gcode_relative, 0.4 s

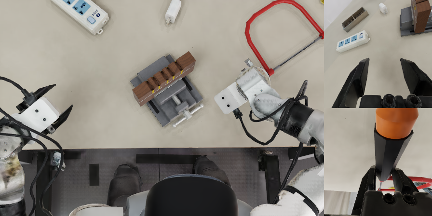R 328 -169 49, 33 -28 -90, 78 61 10, 24. L 240 252 138, 71 -43 -55, -67 -64 -37, 50. Camera 59 37 934, 21 1 -98, 6 -100 0

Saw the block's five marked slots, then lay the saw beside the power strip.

T1 G91 G1 X-10.5 Y13.1 Z15.5 A12.7 B-8.4 C15.5 S0.0
T2 G91 G1 X0.0 Y0.0 Z0.0 A0.0 B0.0 C0.0 S49.6
